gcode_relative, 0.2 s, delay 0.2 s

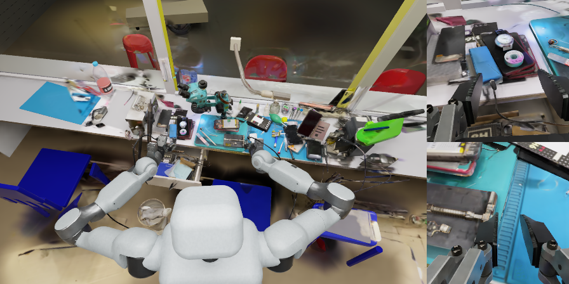R 645 -232 46, 77 3 -64, 4 -100 0, 25. L 630 219 111, 83 -24 -50, -27 -96 1, 56. Camera -107 -18 1215, 54 0 -84, -3 -100 -2

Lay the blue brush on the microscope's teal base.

T1 G91 G1 X-4.4 Y-29.1 Z-1.5 A0.0 B0.1 C-5.1 S25.7
T2 G91 G1 X0.0 Y0.0 Z0.0 A0.0 B0.0 C0.0 S57.1
